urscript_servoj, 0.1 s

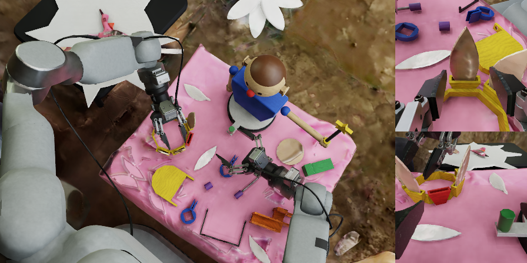R joints -38 77 -7 51 13 19 -65, 435 116 83, 1 97 -26, 100 -1 0, 100. L joints 4 -41 70 -56 -43 -35 78, 337 229 72, -39 -68 -62, -91 40 14, 47. Camera 158 -1 1275, 20 16 -97, 64 -77 0
servoj([-0.6695, 1.3416, -0.1148, 0.8913, 0.2193, 0.3390, -1.1423]) # right
rq_move(0) # right
servoj([0.0769, -0.7237, 1.2303, -0.9724, -0.7546, -0.6036, 1.3584]) # left
rq_move(137) # left

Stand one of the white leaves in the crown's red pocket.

servoj([0.0122, -0.6662, 1.2125, -0.9826, -0.7753, -0.5717, 1.4109]) # left
rq_move(111) # left
